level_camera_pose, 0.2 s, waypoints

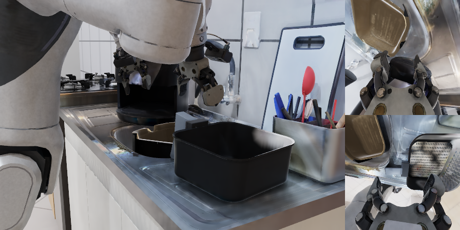R 65 150 826, 15 97 21, 64 7 -77, 117. L -125 170 1160, 22 95 -21, -95 26 18, 63. Camera 320, 0 22 98, 100 0 0
R516537457515597521564507423117 L469543540522595479405526518063

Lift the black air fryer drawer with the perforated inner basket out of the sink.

R515538458512598519563507423115 L471550538516597483407520529062
